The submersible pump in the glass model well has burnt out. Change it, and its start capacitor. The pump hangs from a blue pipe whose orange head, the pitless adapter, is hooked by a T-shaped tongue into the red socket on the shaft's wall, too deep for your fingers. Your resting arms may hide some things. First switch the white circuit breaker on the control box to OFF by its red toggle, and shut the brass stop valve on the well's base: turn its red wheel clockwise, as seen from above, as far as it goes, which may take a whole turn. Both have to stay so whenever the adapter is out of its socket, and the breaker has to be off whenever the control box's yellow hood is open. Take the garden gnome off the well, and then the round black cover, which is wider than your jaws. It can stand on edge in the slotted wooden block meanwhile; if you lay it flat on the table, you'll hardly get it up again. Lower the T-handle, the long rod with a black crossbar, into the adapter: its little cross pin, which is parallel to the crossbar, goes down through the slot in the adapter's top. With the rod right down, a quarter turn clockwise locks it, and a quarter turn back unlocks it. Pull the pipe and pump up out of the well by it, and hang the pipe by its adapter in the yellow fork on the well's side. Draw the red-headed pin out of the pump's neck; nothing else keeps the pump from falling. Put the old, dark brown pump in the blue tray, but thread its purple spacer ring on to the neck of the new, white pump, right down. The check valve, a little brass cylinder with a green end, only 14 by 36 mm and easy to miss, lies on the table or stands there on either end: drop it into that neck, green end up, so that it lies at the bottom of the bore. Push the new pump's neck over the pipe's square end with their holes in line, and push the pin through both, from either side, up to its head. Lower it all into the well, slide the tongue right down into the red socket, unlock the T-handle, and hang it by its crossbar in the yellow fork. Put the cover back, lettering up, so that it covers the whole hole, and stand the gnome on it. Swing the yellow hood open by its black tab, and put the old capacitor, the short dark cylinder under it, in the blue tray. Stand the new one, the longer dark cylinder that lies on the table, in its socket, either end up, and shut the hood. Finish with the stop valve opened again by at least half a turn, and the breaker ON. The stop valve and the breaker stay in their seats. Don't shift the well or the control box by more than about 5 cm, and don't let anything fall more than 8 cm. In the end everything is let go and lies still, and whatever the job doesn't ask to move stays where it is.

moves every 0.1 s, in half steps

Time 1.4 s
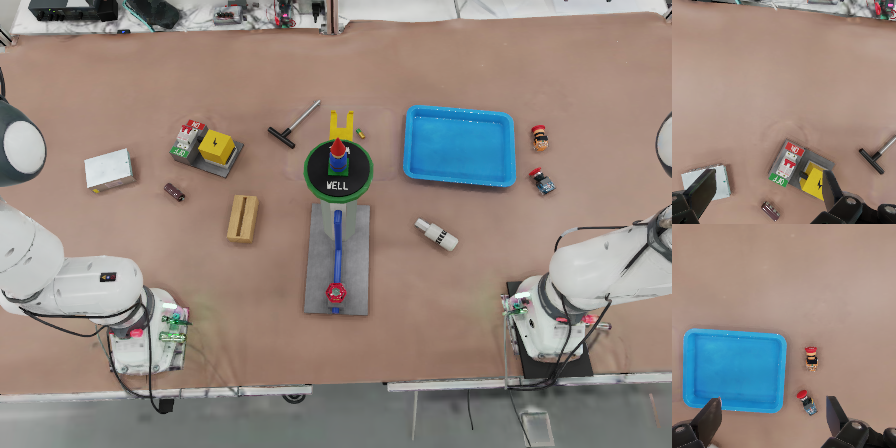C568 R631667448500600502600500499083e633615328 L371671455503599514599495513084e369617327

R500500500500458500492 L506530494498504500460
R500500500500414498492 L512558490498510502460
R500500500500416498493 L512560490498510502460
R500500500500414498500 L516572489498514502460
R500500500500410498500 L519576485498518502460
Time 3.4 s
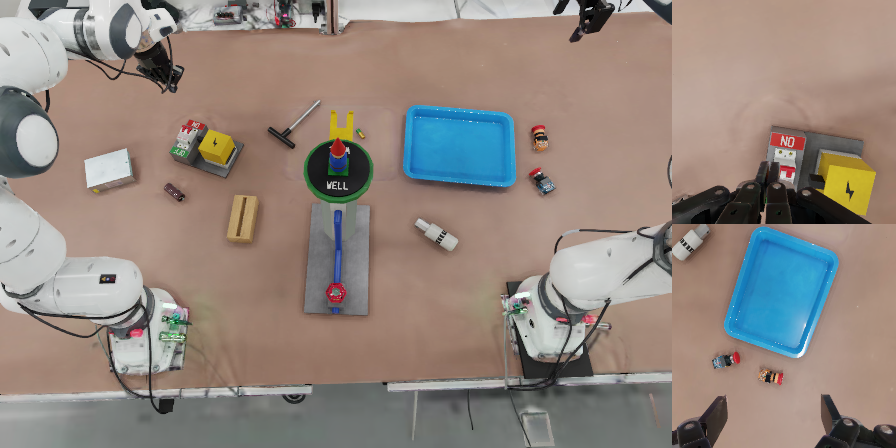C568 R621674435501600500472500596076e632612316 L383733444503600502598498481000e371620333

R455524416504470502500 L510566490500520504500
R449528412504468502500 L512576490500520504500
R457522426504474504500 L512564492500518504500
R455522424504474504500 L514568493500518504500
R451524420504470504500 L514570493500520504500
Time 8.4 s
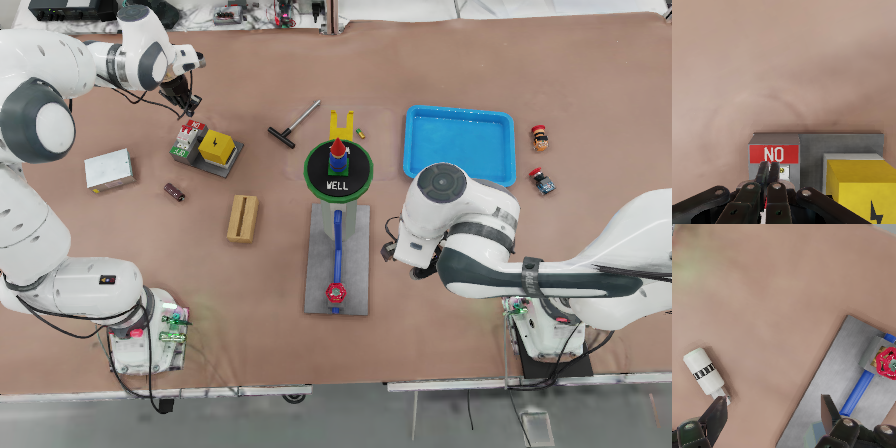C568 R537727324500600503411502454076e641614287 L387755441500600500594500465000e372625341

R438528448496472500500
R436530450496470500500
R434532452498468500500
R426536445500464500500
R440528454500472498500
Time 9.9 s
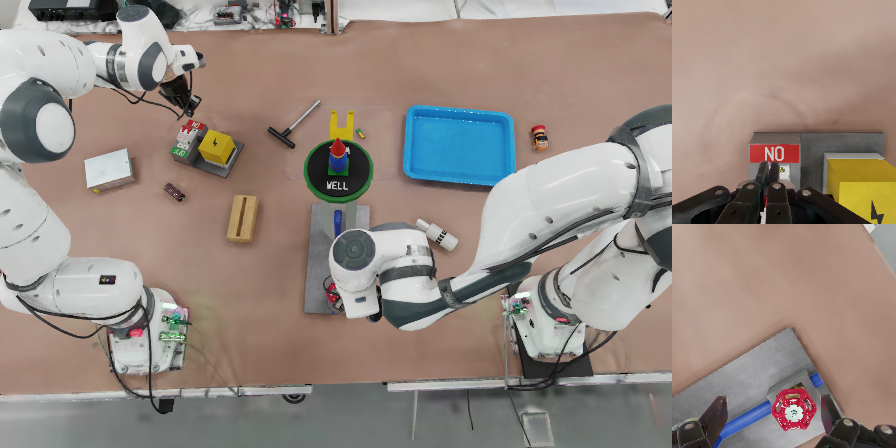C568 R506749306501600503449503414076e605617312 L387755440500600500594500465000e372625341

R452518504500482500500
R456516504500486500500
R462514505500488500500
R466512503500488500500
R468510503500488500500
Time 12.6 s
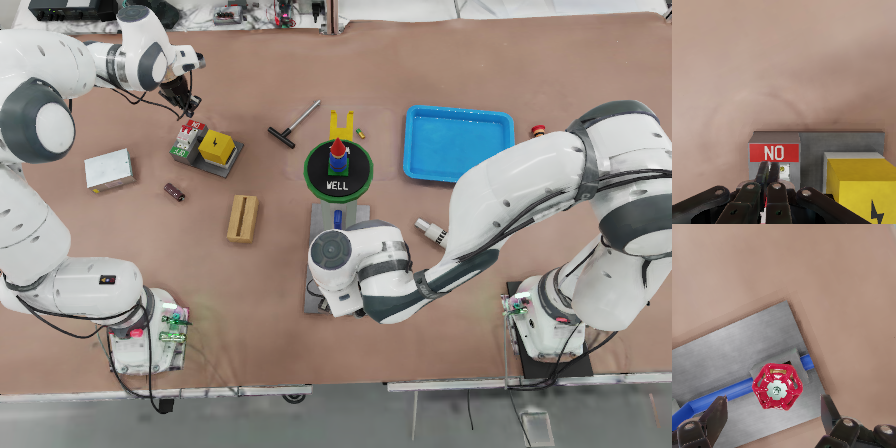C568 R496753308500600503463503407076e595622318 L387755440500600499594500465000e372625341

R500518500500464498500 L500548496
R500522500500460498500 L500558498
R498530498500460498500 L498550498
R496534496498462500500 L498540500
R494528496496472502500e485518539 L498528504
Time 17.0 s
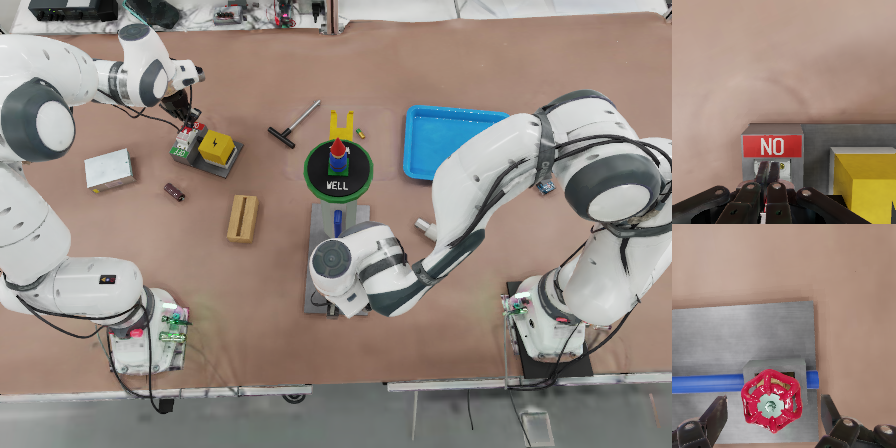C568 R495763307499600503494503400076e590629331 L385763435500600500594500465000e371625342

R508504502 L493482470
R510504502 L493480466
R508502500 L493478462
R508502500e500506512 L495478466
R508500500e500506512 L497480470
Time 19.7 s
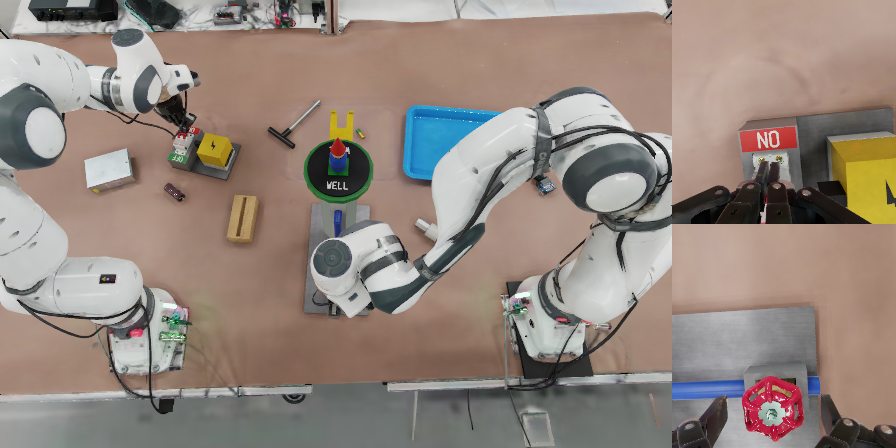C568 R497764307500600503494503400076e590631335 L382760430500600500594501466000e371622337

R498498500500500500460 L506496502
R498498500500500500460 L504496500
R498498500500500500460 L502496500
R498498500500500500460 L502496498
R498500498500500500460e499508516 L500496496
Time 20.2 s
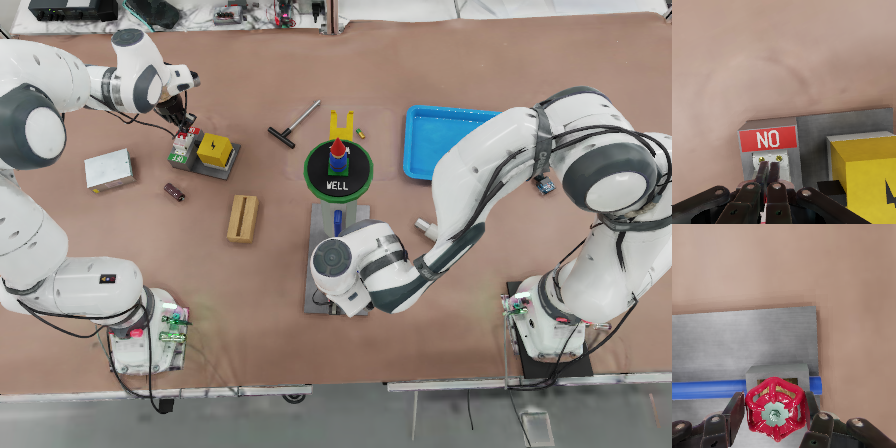C568 R497764308500600504494504400050e590631335 L383760430500600500594501466000e371622337

R498500498500500500460e499510518 L500496494
R498500498498500500460 L498496492
L496496490
R498502498 L498496492
R498504498 L498496492
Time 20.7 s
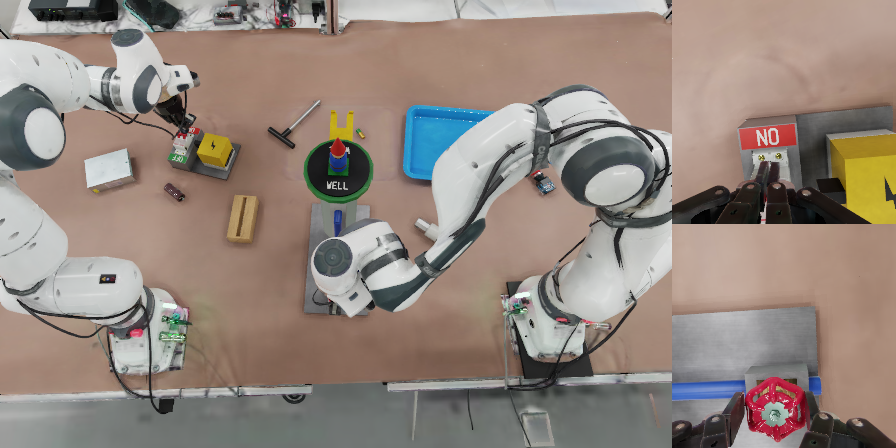C568 R497764308500600503494503400050e590631337 L382760429499600500594501465000e371622336

R498504498500546500490 L498496494
R498504498500592502490 L498498496
R498504498500624504490e495492474 L498498496
R498504498500640504490e495486464 L498498498
R498504498500646506490 L498498498
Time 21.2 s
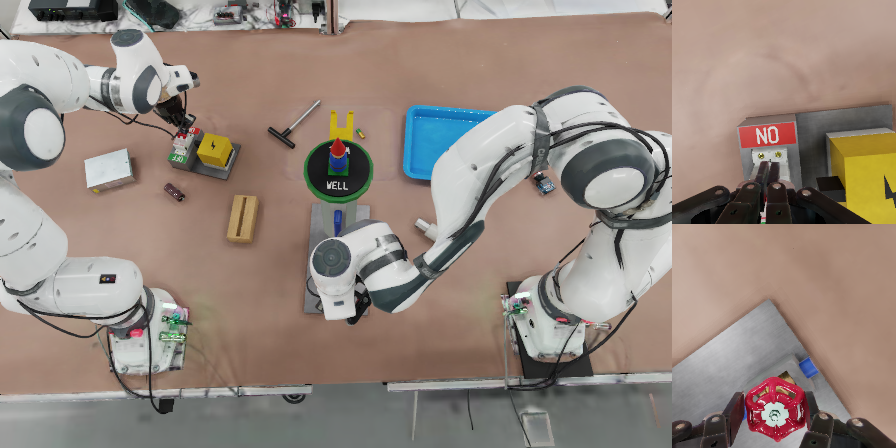C568 R496764308501600504435503424050e590631335 L382760429499600500594501465000e371622336

R498504498500648506490 L498498498
R498504500500648508490 L498498498
R500504500500648508490 L498498498
R500504500500650510490 L498498498
R500504500500650510490
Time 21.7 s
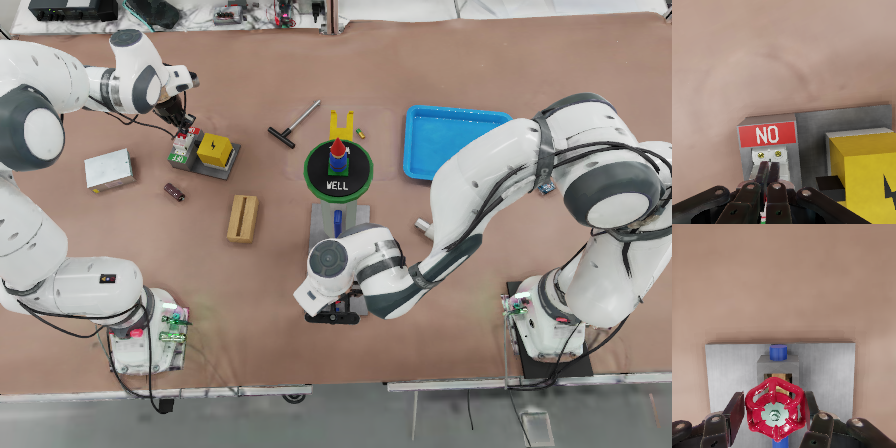C568 R496764307502600504401502512050e589629328 L382760429500600500594500466000e371622336

R502504502500650510490
R502504502500650512490
R502504502500604510490
R504504502500560508490
R504506502498526506490
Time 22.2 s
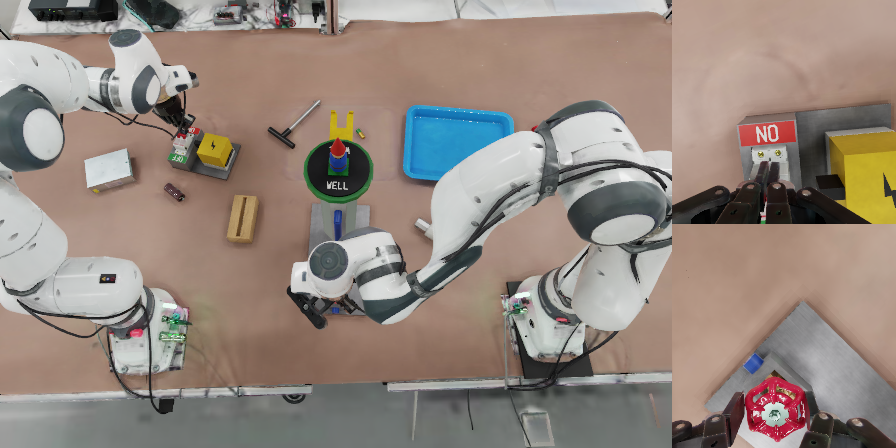C568 R496764307502600505432498574050e588627323 L382760428500600500594500466000e371621336

R504506502498514506490
R504506502498508506490
R504506502498506506490
R504506502498504506490
R504506502498504506490
R504506502498504506490
R504506502498504506490
R504506502498504506490
R504506502498504506490
R504506502498504506490
R504506502498544506490 L500500496
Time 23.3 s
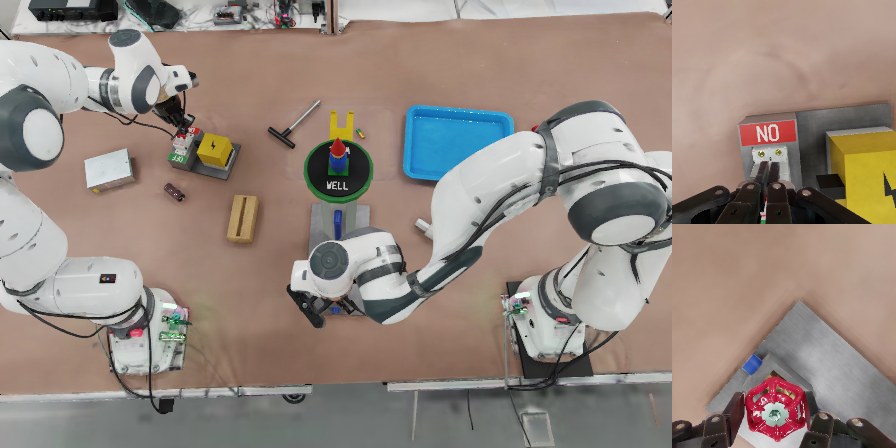C568 R496764307502600504436498577050e589627323 L382760428500600500594500466000e371621336

R504506502498584508490 L498500494
R504506502500612510490 L498500490
R504506502500624510490 L497502486
R504506502500628510490 L497504486
R506506502500632510490 L497504484
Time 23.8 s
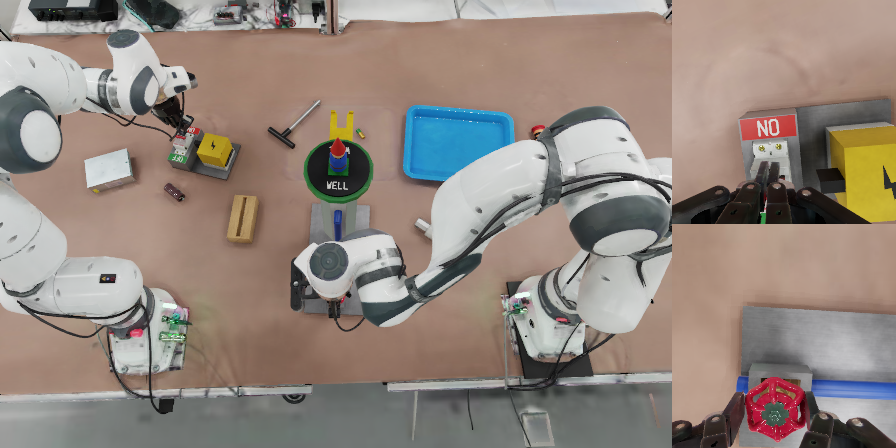C568 R496764307502600505503495600050e588627319 L382759427500600500594500466000e371621334

R506506502500592508490 L498506488
R506506500498552506490 L500506492
R508506500496524506490 L502508492
R508508500496512504490 L502510494
R508506500496508504490 L502510494
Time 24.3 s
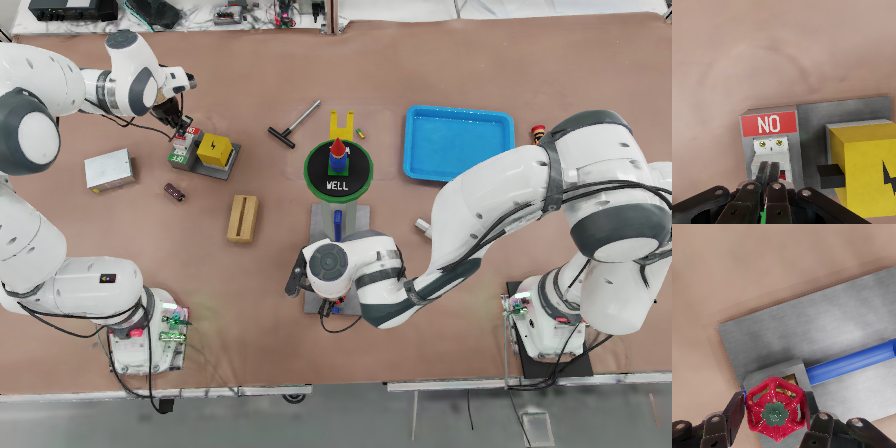C568 R496764308502600505532495595050e588626317 L381759426500600500594500466000e371620333

R508506500498506504490 L502510494
R508506500498506504490 L502510494
R508506500498504504490 L502510494
R508506500498504504490 L502510494
R508506500498504504490 L502510494
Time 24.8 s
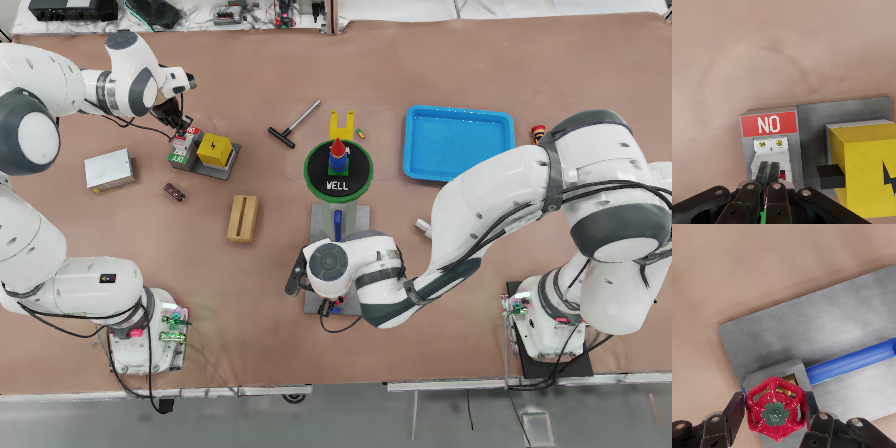C568 R496764308502600505533495594050e588626317 L381759426500600501594500466000e371620333

R508506500498504504490 L502510494
R508506500498504504490 L502510494
R508506500498504504490 L502510494
R508506500498544506490 L502510494
R508506500498584508490 L502508494
R508506500498612508490 L502508494
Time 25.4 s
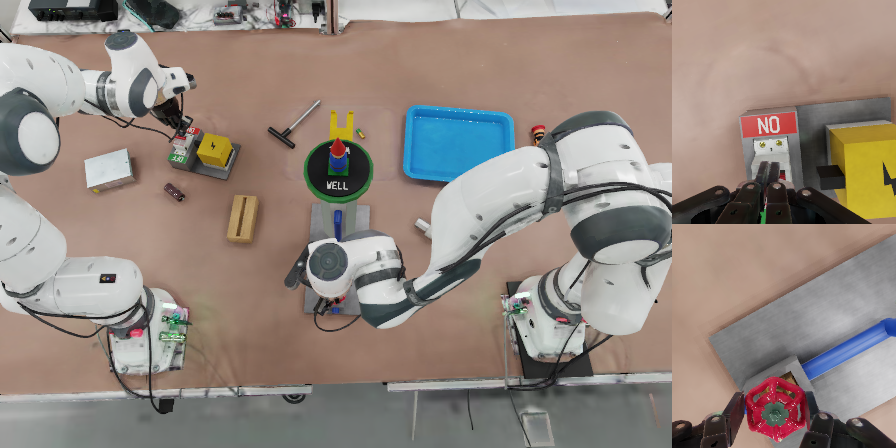C568 R496764308502600505555495584050e588626316 L381759427500600501594500466000e371620333

R508506498500624510490 L502508494
R508506498500630510490 L502508494
R508508498498632510490 L502508494
R508506496496592508490 L502508494
R506506496496552506490 L502508494
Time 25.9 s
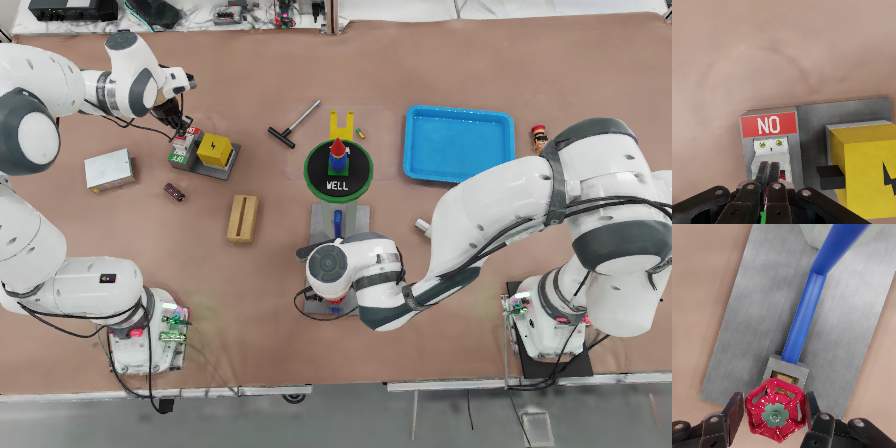C568 R496764308502600506595496530052e588626313 L381759427500600501594500466000e371620333

R508506494496532506460 L502508494
R508506492494526504460 L502508494
R508506492494522504460 L502508494
R508506492494520504490 L502508494
R508506492496520504490 L502508494
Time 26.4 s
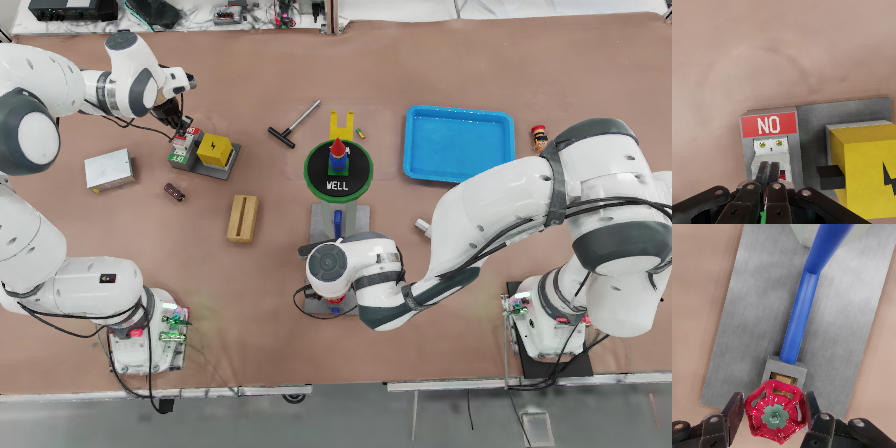C568 R496764309502600506597497525052e588626313 L381759427500600501594500466000e371620333

R508506492496520504490 L502508494
R508506492496520504490 L502508494
R508506490496518504490 L502508494
R508506490496518504490 L502508494
R508506490494518504490 L502508494
R508506490494518504490 L502508494
R508506490494518504520 L502492496498500500540
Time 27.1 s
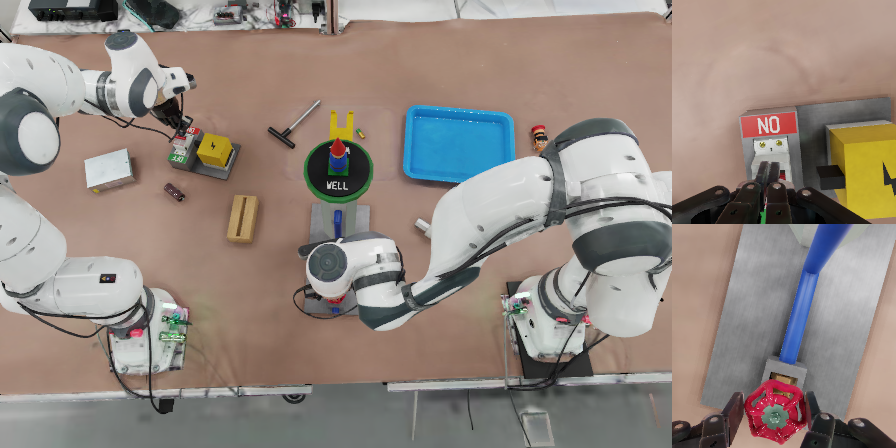C568 R496764309502600506597497525052e588626313 L381759427500600501594500466001e371620333

R508506490496518504520 L502476498498500500540
R508506490496518504520 L504460498498500500540
R506506492496514504516 L506446500498500500536
R498500496496508506500 L508432508500500500525
R494496498496506506500 L507422518502500500513
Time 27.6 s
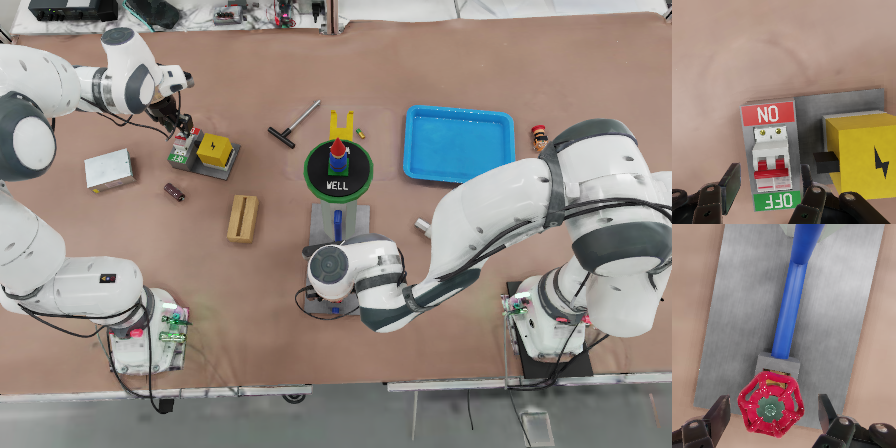C568 R497765308503600505598496519072e588626313 L381755424500600499594499466050e371619330

R494496500496504506500 L507434522
R494496500496504506500 L507450524
R494474498496488506500 L509466526
R494452496496472504500 L509476528
R508430496494458504500 L507482526
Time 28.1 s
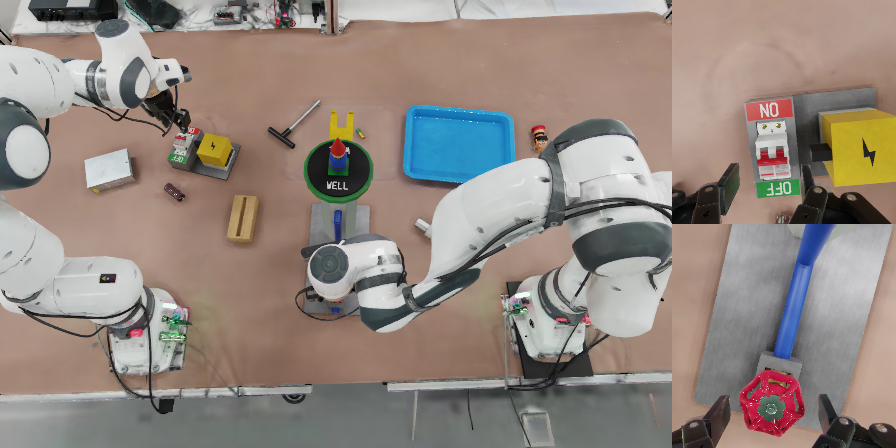C568 R497764307503600505596496526072e589625312 L381749424500600499594500466051e371617326

R520410497492452502500 L507484526
R552410506490460500500 L507484526
R582422515488468498500 L507484526
R601438520488476496500 L505484526
R613450520488480496500 L505484526
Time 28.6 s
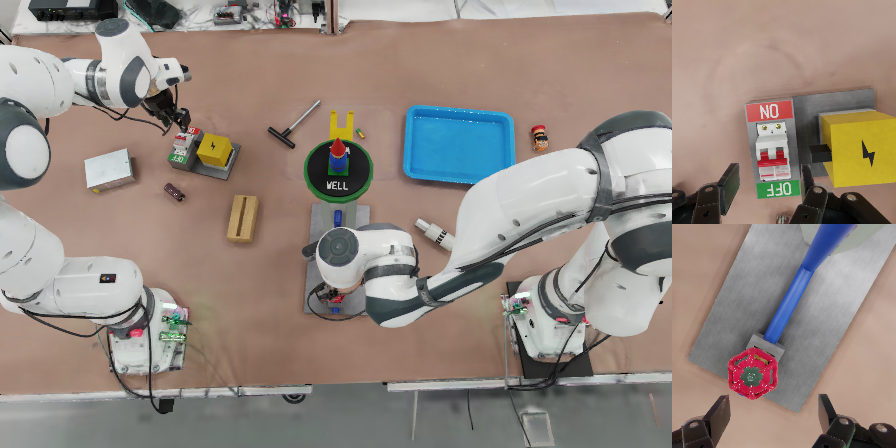C568 R505754308506600499588495548072e599620311 L381749425500600500594500466051e371617326

R615454520488484496500 L505486522
R613456518486484495500 L505490518
R586462513490488500500 L505492516
R584462515490490500500 L505492516
R588462513488488500500 L503492516
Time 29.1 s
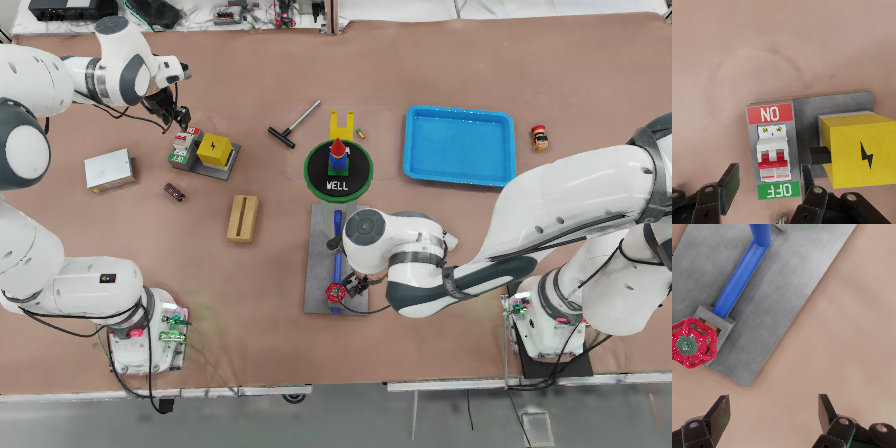C568 R522751311513599494583493555072e610615308 L381748425500600500594500466051e371617326

R597462516486488497500 L503494516
R578464515490490502500 L502498512
R577468525490490502500 L502500508
R581472531486488501500 L502502506
R591474539484486499500 L502502506
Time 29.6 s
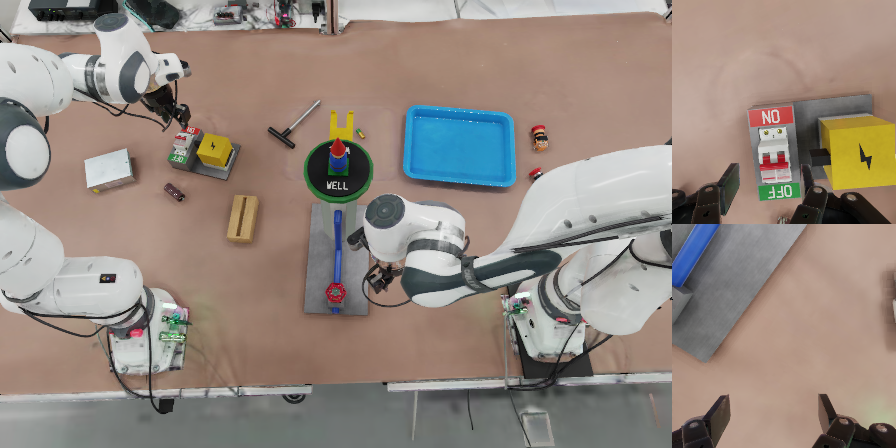C568 R537749314520597489578491562072e619613306 L382747426500600500594500466051e371617326

R569476533486490501500 L502502508
R563482538486490501500 L502502508
R560490544484490501500 L502502506
R566496554482488501500 L502504506
R548496544486492503500 L502504506
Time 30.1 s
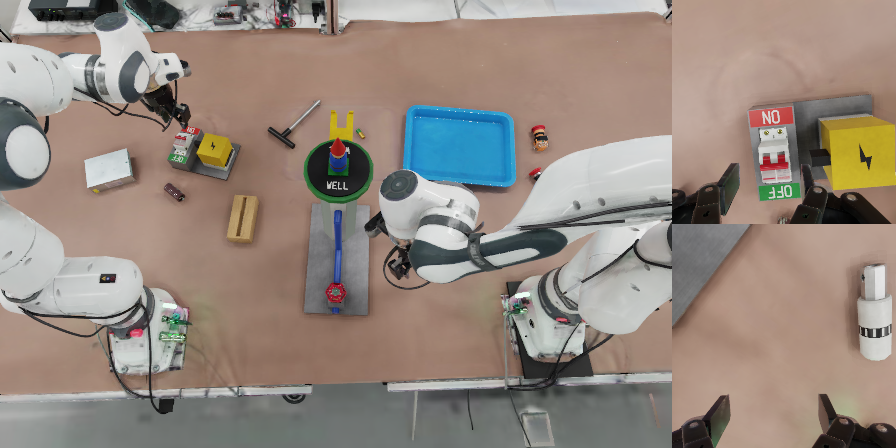C568 R549750323526595484572492569072e622612307 L382747426500600500594500466051e371617326

R542502550486490503500 L502504506
R538508555486488501500 L502504506
R542516568486486499500 L502504506
R532514557490490500500 L502504506
R530524563488490498500 L502504506
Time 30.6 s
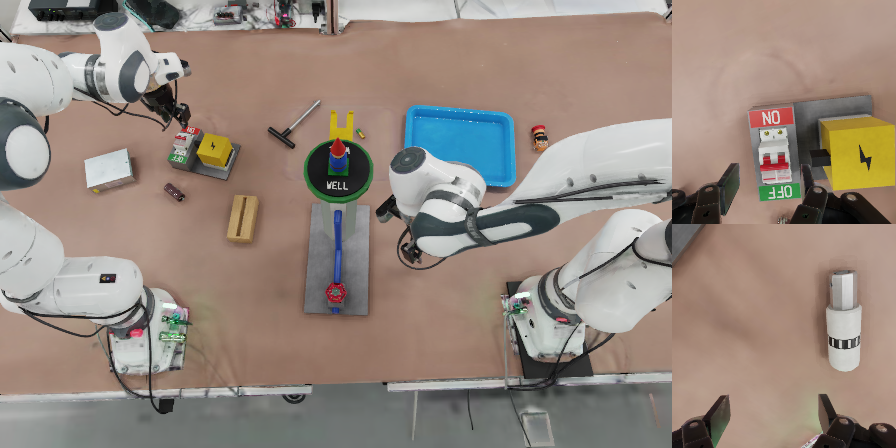C568 R557752333530593479568495573072e621613310 L382747427500600500594500466051e371617326

R528528567488488498500 L502506504
R525530575486486495500 L502506504
R516524567488488498500 L502506502
R510520562490490498500 L502504502
R506516556490490500500
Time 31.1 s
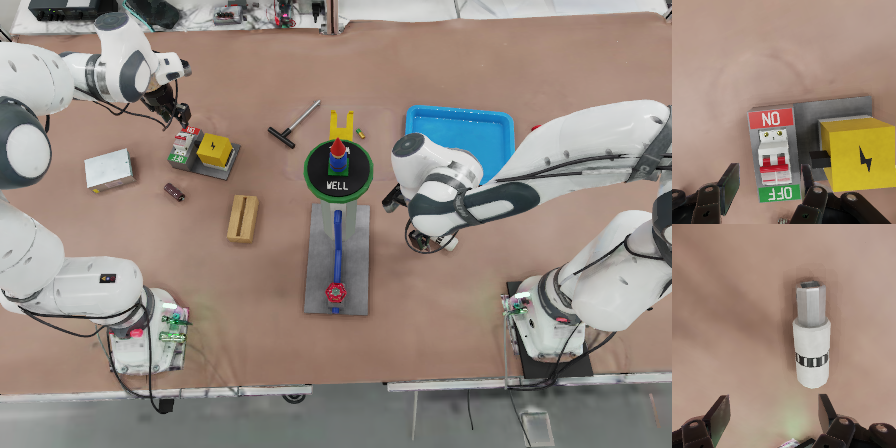C568 R563758343535590476563496577072e616614316 L382747427500600500594500466051e371617327

R504514550492490500500
R504510546492492500500
R503508540494494500500
R501504536494494502500
R499504534494494502500
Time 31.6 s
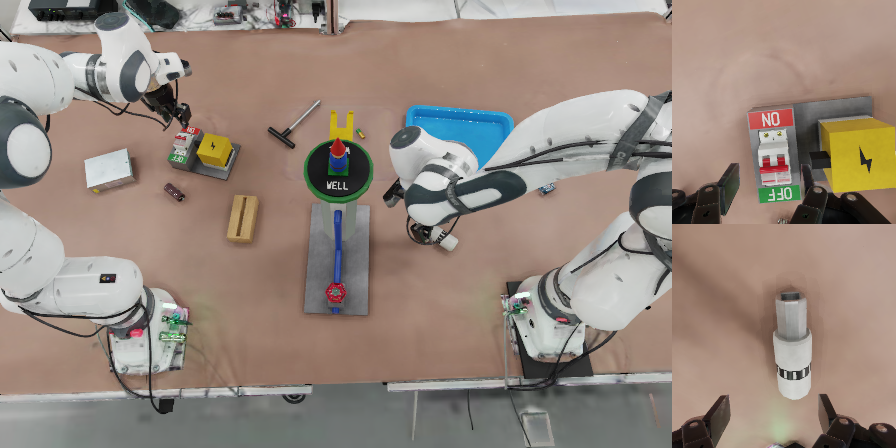C568 R566761349538589474561498580072e612616320 L382747427500600500594500466051e371617327

R501502532496494502500
R501502532496494502500
R501502532496494502500
R499500528496496502500
R495498524
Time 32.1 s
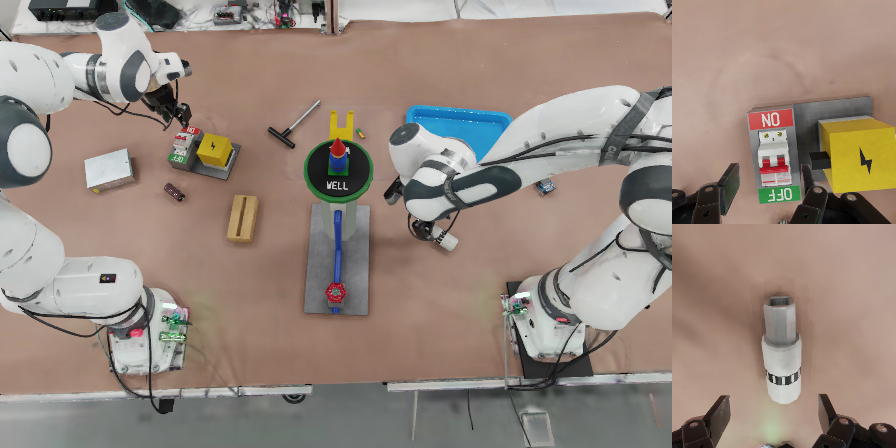C568 R567762351539588473559498581072e611617322 L382747427500600500594500466051e371617327

R493496520
R493496518
R493496518
R495496516
R495496516
R495494516
R495494516
R495494516
R495494518
R493494518
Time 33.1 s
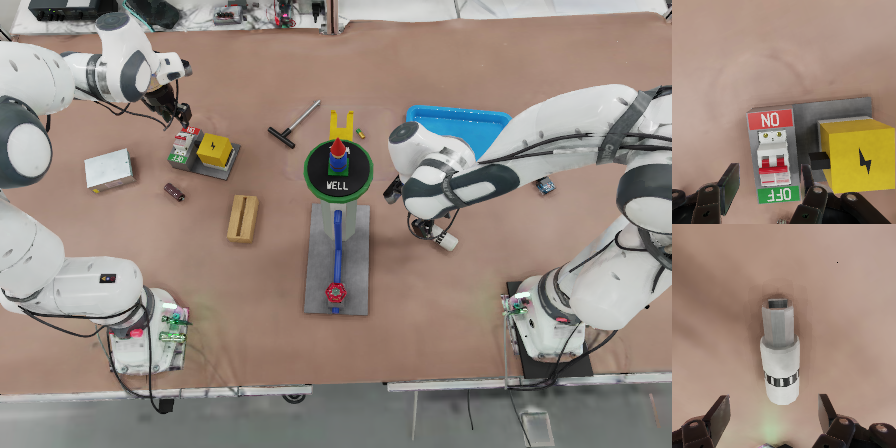C568 R567762352539588473559498581072e610617323 L382747427500600500594500466051e371617327

R495496514
R496496510
R496498508
R496498508
R496498508
R496498508
R496498508
R496498508
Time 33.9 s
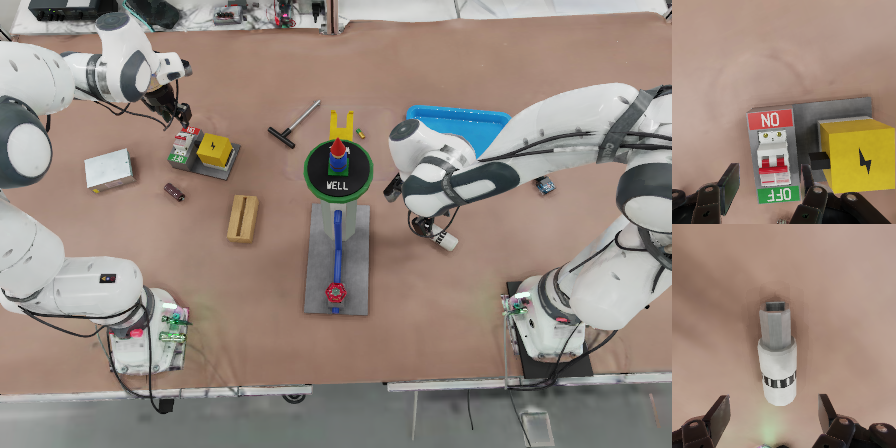C568 R567761353539588473558499581072e610617323 L382747427500600500594500466051e371617327

R496498506
R496500502
R496500498
R498500496
R498500494
R498500494
R498500494
R498500494
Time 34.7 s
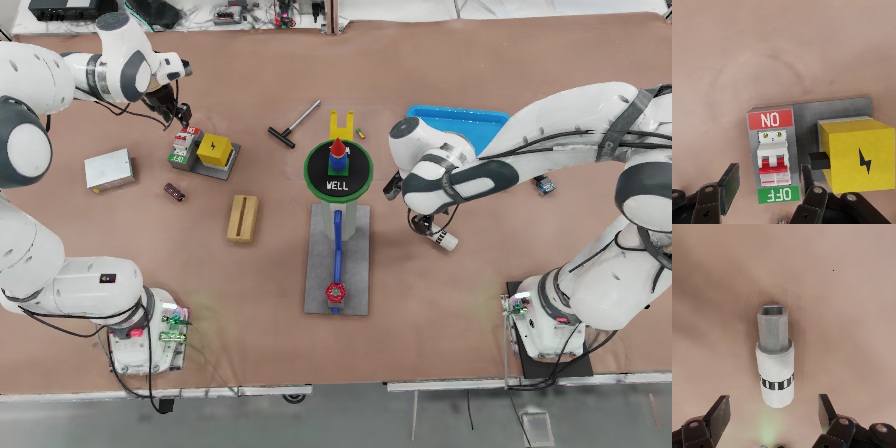C568 R566761354539588473558500581072e610617323 L382747427500600500594500466051e371617327

R498500496
hold
hold
hold
R502522498 L520480493502512494516
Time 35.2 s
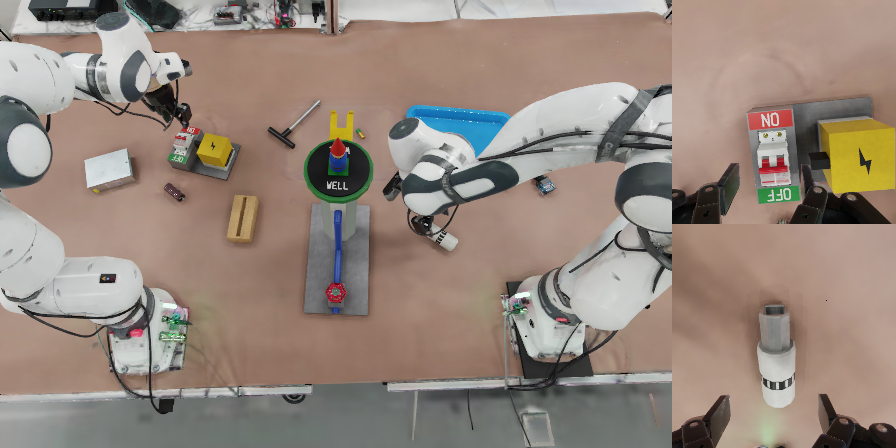C568 R566761354539588473558500582072e610617323 L382747427500600500594500466051e371617327

R502544496 L543462486503524486516
R502548496 L545458484503526486514
R506558494 L555442476505532482500
R510560492 L559432466505536480500
R510554492 L555436460503534482500
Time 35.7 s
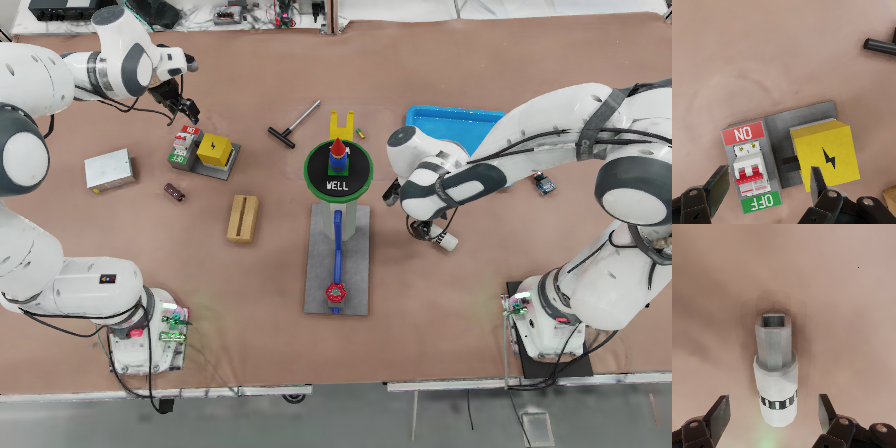C568 R567769353540587472558500582072e605620327 L392741427510599502587492452066e372616323

R516552489 L558432454503536482500
R521550485 L560432450503540480500
R521542485 L554440452503536482500
R518528489504502504500 L556438452503538480500
R512516492504502504500 L560436452503538478500
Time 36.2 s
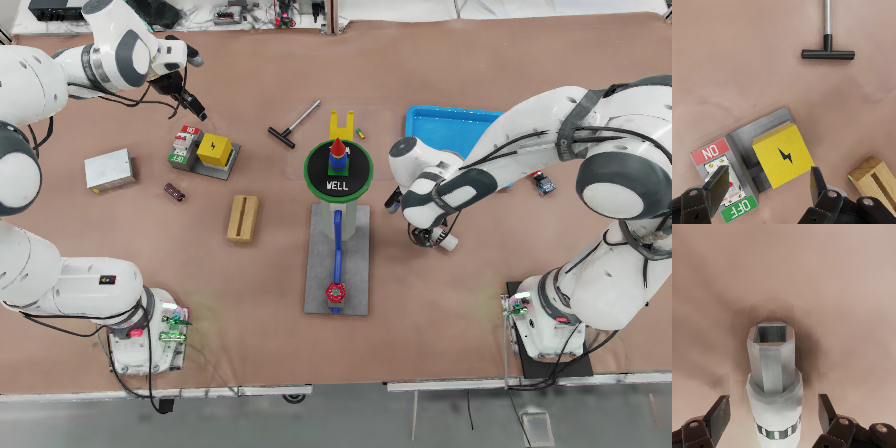C568 R569777351540587471558500582072e601622330 L403730423522598501574484435066e373614316

R508508496504502504500 L556442454503536480500
R506504496504502504500 L558438456505538480500
R506502496504502504500 L564434458505540478500
R506502496504502504500 L557440464505536480500
R506502496504502504500 L561436464505536480500
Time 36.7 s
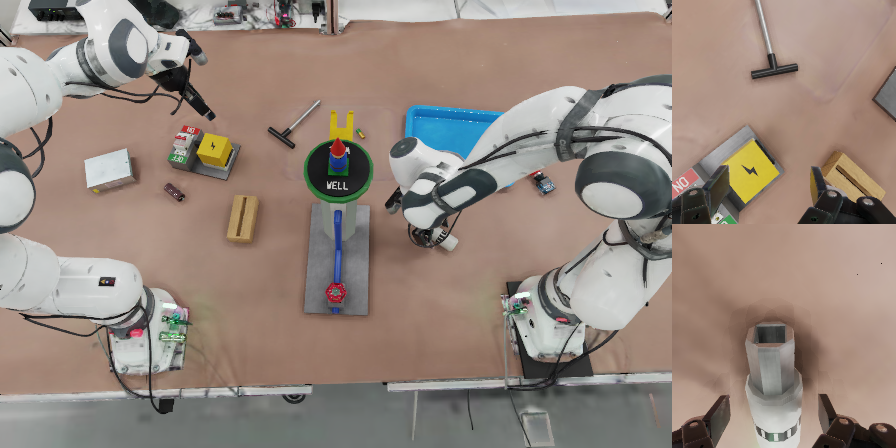C568 R569777351540587471558500581072e601622330 L414721417533594497557477421066e374613310

R506502496504502504500 L563432464505538478500
R506502496504502504500 L557438468505536480500
R506502496 L559434468505538478500
R506498496 L563432466505540476500
R504494498 L557438468505536478500
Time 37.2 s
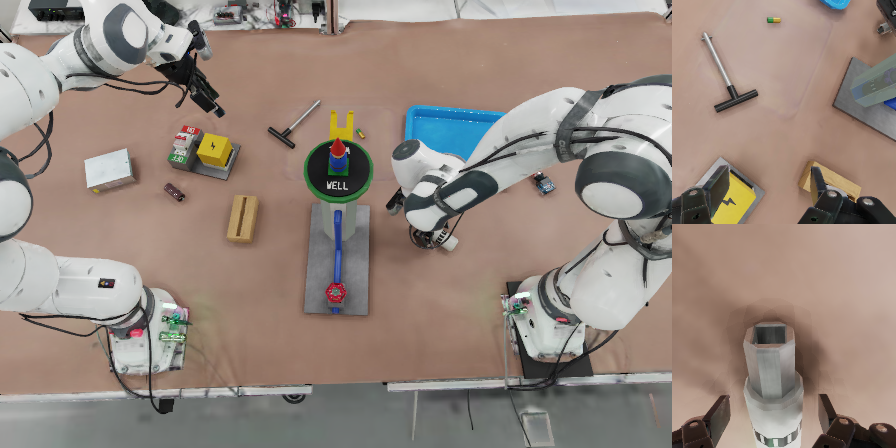C568 R570778351539588472558500581072e601622330 L425711413543590491536473411066e374612308

R502492500 L559436468507536478500
R502492500 L561432466507538476500
R502492500 L555438468505536478500
R502492500 L557434468505536478500
R502492500 L561432466507538476500
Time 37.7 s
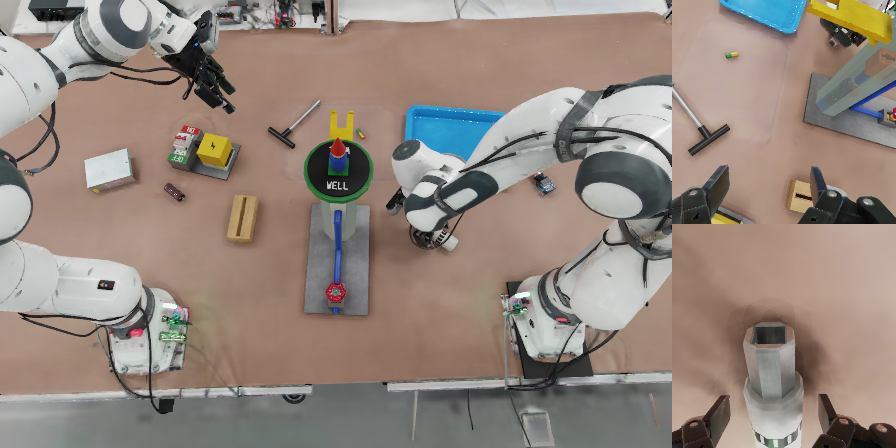C568 R570778351539588472558500581072e601622330 L436700408551584483514473405066e374612308

R502492500 L555440470505536478500
R502492500 L557442466505536478500
R502492500 L561442464505538476500
R502494500 L555448470505536478500
L559450468505538476500
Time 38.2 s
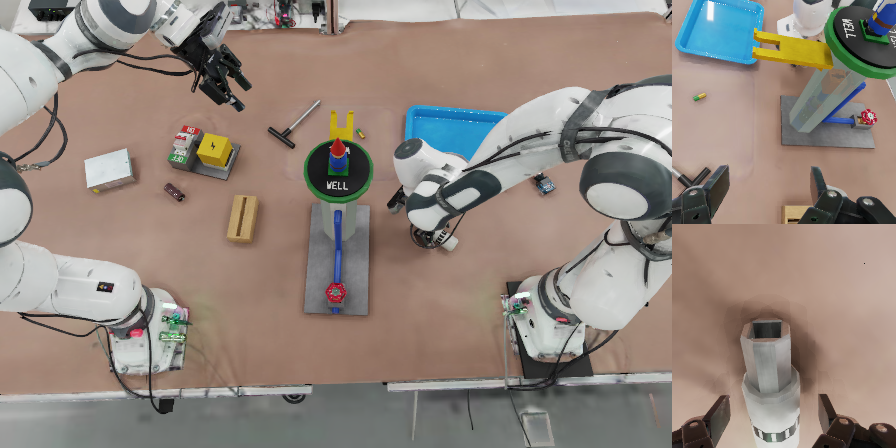C568 R570777351538588472559500581072e602621329 L447690402557578474491475404066e375612308

L565448466505540474500
L559456472503536478500
L563458468503536478500
L567456466503540476500
L559462470503536476500
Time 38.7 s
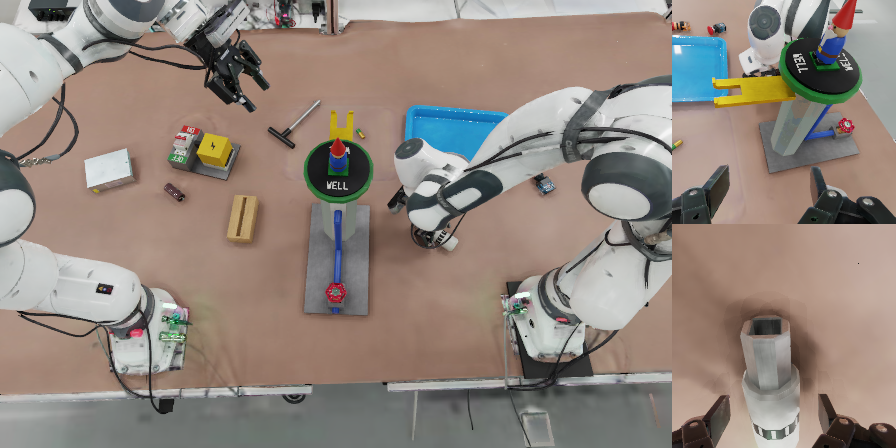C568 R570777351538588472559500581072e603621329 L458681394559572464468480407066e376613309

L561460466503538476500
L563458462503540474500
L559462466503536476500
L563460464503536476500
L561460464503536476500
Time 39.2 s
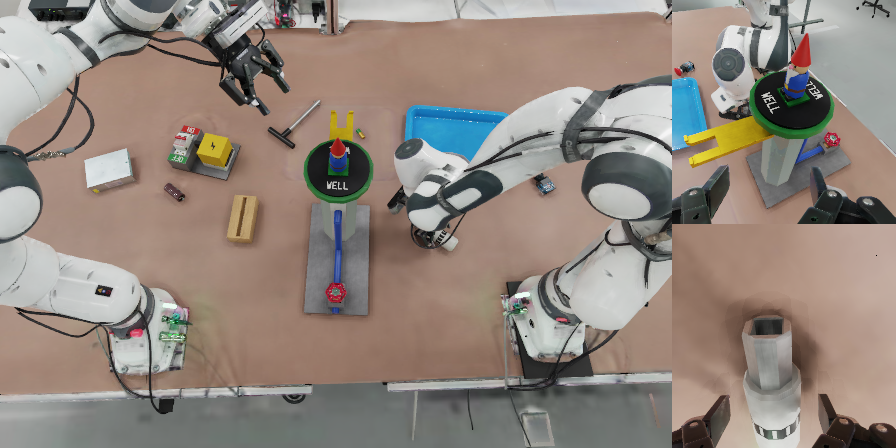C568 R570777351538588472559500581072e603621329 L469674387559566454448488416066e377613312

L557462466503536478500
L541472479503526482500
L535476485501522484500
L528478487501522484500
L529478485501520484500
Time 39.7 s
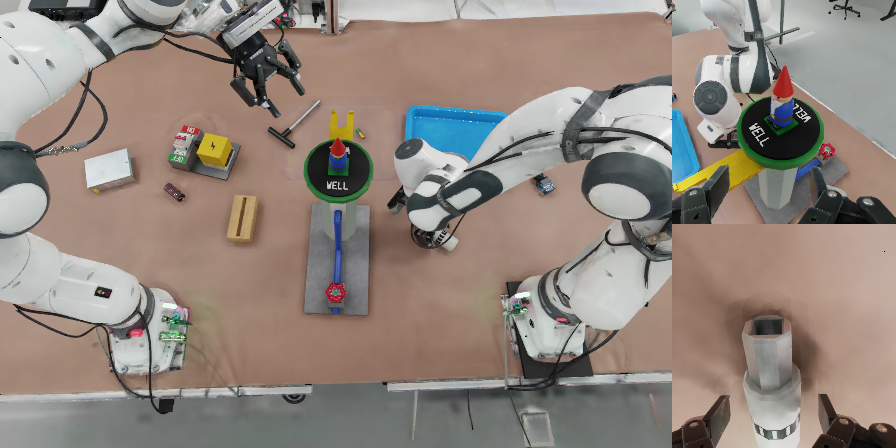C568 R570777351538588472559500581072e603621329 L476669381557562447436494423066e379614315

L526480487501520486500
L524482489500516488500
L522484491498516488500
L520484493498514488500
L518486493498514488500
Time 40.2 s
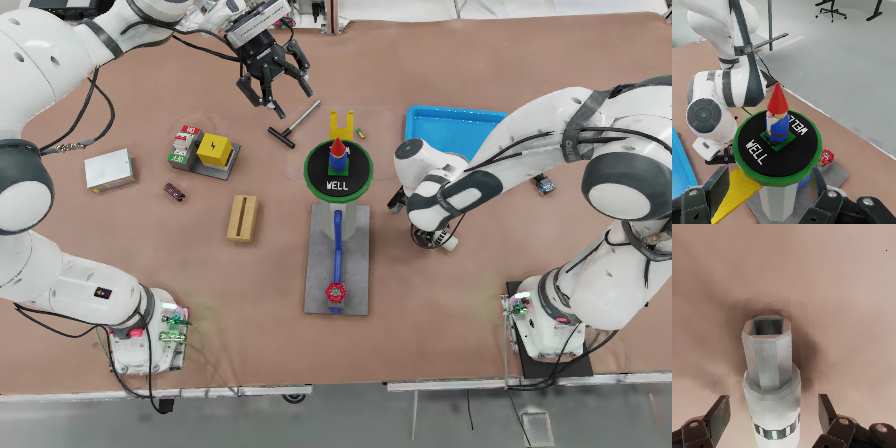C568 R570777351538588473559500581072e603621329 L479667379556560443431497428066e380614316

L518486493498514488500
L514488495498512490500
L512492498498510492500
L508494502500508494500
L506494502500506494500
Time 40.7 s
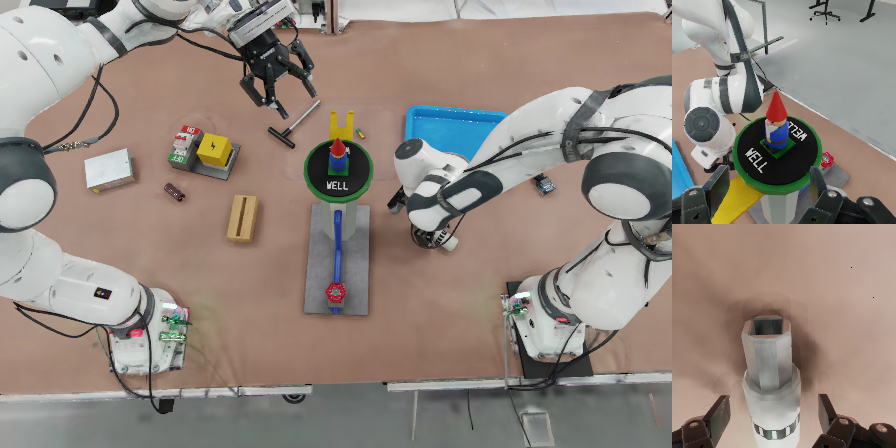C568 R570777351538588473559500581072e603621329 L481666378556559442429498430066e381615318

L504496502500506494500
L504496502498506494500
L504496502498506494500
L504496502498506494500
L504496502498506494500
L504496502498506494500
L504496502498506494500
L502498502
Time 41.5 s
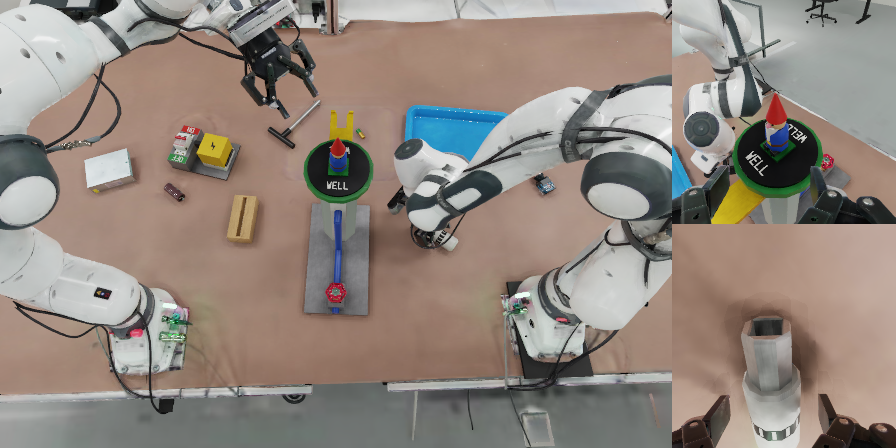C568 R570777351538588472559500581072e603621329 L481666378555558440427499432066e381615319

hold
hold
L498496502
L498496500
L498496500
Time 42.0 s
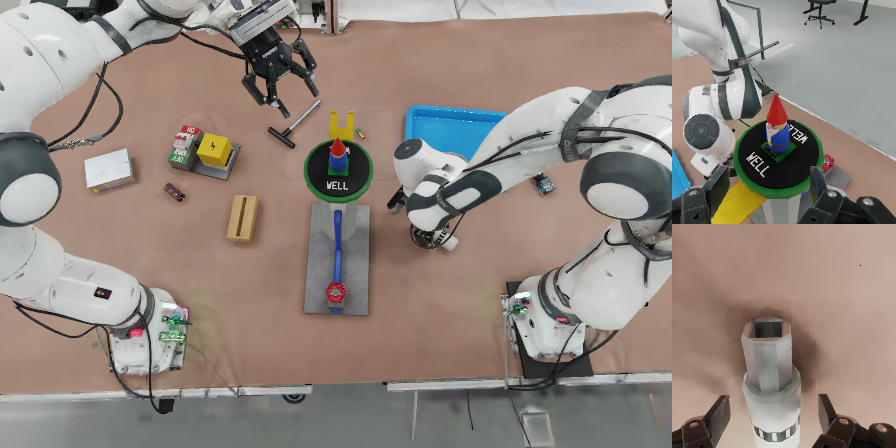C568 R570777351538588472559500581072e602621329 L481665378555557440426500432066e381616320

L498498500
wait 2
R500500500500500500460 L513514486500502500500
R500500500500500500460 L527528473500506500500
R500500500500500500460 L544542458500508500500
R500500498500500500460 L552554452500510500500
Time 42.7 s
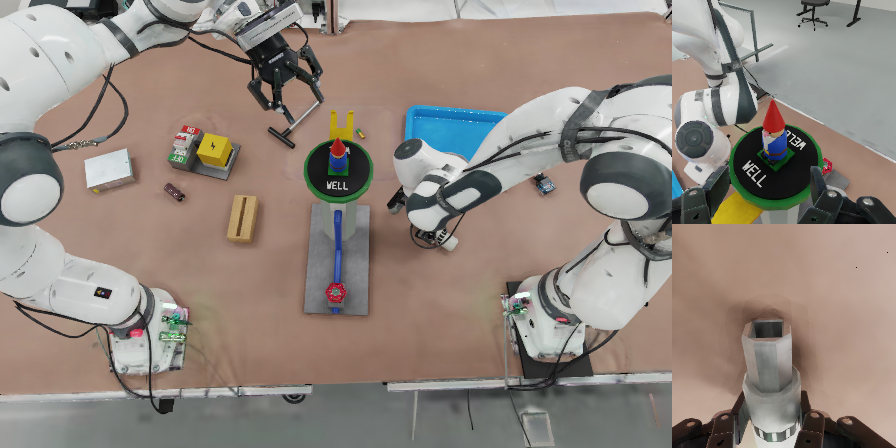C568 R570777351538588472559500581040e602621329 L485667374553557437424499435066e382616320

R500500498500500500460 L552560452
R500500498500500500460 L546558454
R500500500500500500460 L540556455
L536552455
R500470500 L534550455504496500500
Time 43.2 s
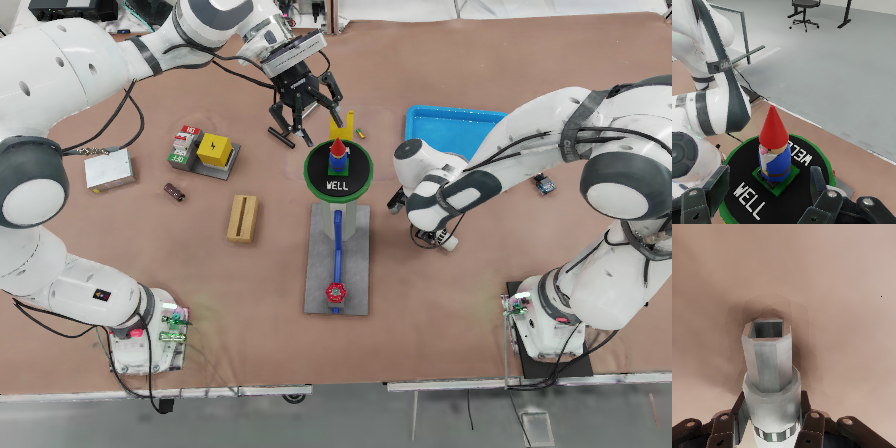C568 R570777351538588473559500581040e603621329 L493675366551556434421499438066e385616321

R498440500 L532548457506494500500
R498432500500498502490 L521540465506494500500
R487422514499490516490 L521540463506494502500
R479420527499482528490 L522542459506494502500
R475430535495474540490 L515534467506494502500
